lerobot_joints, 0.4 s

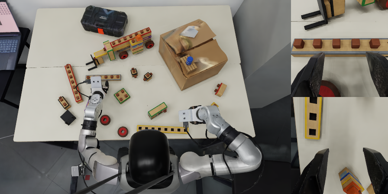R joints -77 -105 73 -37 29 27 53, 229 -196 114, 17 22 -96, 98 8 19, 45. L joints -39 39 -11 17 -46 37 12, 438 237 45, 87 0 -50, 0 -100 0, 54. Camera 14 3 1034, 32 0 -95, -2 -100 -1
{"right_j1.pos": -76.6, "right_j2.pos": -104.5, "right_j3.pos": 72.7, "right_j4.pos": -37.0, "right_j5.pos": 28.7, "right_j6.pos": 27.3, "right_j7.pos": 53.4, "right_grip.pos": 55, "left_j1.pos": -39.3, "left_j2.pos": 38.9, "left_j3.pos": -11.3, "left_j4.pos": 16.9, "left_j5.pos": -46.4, "left_j6.pos": 36.6, "left_j7.pos": 11.5, "left_grip.pos": 65}

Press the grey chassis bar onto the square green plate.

{"right_j1.pos": -76.6, "right_j2.pos": -104.5, "right_j3.pos": 72.7, "right_j4.pos": -37.0, "right_j5.pos": 28.7, "right_j6.pos": 27.3, "right_j7.pos": 53.4, "right_grip.pos": 57, "left_j1.pos": -39.8, "left_j2.pos": 38.6, "left_j3.pos": -11.6, "left_j4.pos": 17.4, "left_j5.pos": -46.0, "left_j6.pos": 36.1, "left_j7.pos": 11.2, "left_grip.pos": 67}
